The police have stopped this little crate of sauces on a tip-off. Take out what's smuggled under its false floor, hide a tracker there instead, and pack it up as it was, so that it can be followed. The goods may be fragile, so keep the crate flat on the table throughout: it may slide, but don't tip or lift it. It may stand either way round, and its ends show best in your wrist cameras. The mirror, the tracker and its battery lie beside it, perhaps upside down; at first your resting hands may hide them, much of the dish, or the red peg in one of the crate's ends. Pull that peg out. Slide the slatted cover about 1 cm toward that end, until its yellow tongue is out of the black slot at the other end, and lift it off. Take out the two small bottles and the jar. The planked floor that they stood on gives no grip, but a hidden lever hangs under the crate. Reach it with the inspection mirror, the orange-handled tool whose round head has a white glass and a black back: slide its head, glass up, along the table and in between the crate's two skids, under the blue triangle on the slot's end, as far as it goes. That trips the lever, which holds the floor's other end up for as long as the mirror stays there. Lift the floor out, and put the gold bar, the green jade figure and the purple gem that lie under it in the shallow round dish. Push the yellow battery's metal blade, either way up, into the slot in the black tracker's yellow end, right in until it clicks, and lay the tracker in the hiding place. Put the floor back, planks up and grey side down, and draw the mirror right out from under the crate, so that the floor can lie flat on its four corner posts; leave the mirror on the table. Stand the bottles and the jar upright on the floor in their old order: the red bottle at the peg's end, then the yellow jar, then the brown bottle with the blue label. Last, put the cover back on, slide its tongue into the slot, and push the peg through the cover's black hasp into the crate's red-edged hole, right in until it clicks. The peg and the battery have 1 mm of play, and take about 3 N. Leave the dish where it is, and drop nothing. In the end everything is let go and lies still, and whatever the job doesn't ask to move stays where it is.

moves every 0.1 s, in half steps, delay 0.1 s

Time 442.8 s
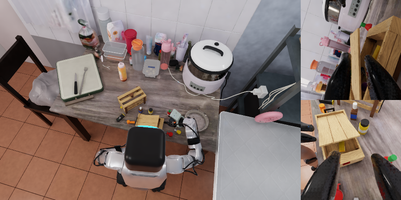C560 R527767370431557544553500585041e563750308 L504778360564497577527594481019e439756310

L519504485521506486500
L516504486517506489500
L509506487510504494500
L505506487
L502504488
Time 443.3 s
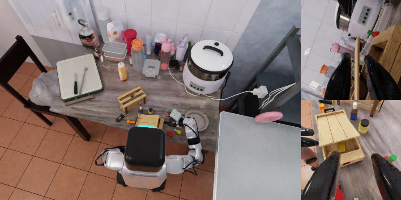C560 R527767370431557544553500585041e563750308 L506778360565482574533594494019e444758311

L504502488
L504502488
L504502488
L504502488
L502502492
L502500496
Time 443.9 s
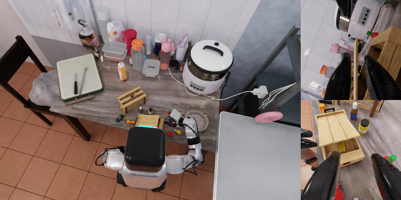C560 R527767370431557544553500585041e563750308 L506778359565482573534594494019e444758310

hold
hold
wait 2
L521494520
L542488540
L538490543
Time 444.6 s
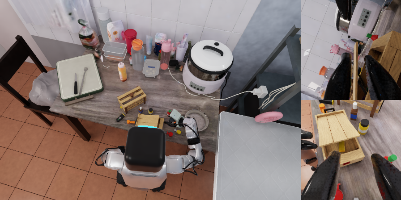C560 R527767370431557544553500585041e563750308 L509777359566481572535594493019e445759311

L518498534
L503502520497496501481
L500500513498496499481
L497500510500496500493
L495500509
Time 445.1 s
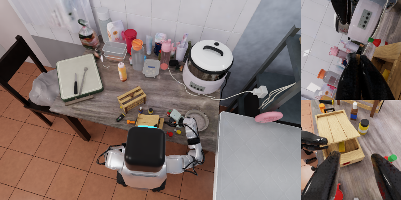C560 R527767370431557544553500585041e563750308 L514776364566481573535594493003e450759314

L496500507
L496500507
L509478505502498513497
L520454501505498525497
L498442517508500527497
L474444532508500523497
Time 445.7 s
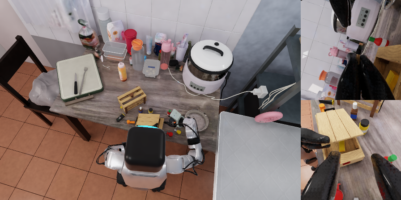C560 R527767370431557544553500585041e563750308 L515772365566487574526596494003e448758315

L458456541507500517497
L473466529504500509497
L475474525502502505497
L476480524501502503497
L472480528503500504497
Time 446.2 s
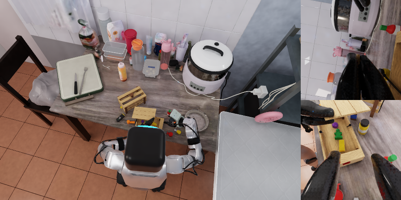C560 R527767370431557544553500585041e563750308 L508766372568493573514599497003e440752320

L479482523
L483482520504502502497
L485484515
L487486516504500502497
L485488515
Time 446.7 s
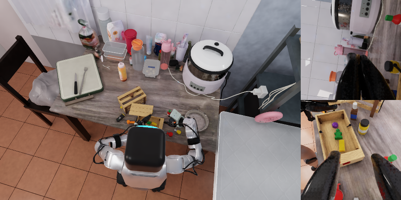C560 R527767370431557544553500585041e563750308 L504764376568494573512599497003e437749321

L484488517503500504497
L484490517
L489490512
L494492508
L496492507
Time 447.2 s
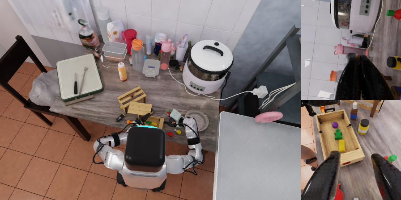C560 R527767370431557544553500585041e563750308 L502763378569495573510599497003e435747322

L496492507
L496492507
L497490505
L497492505
L498496504
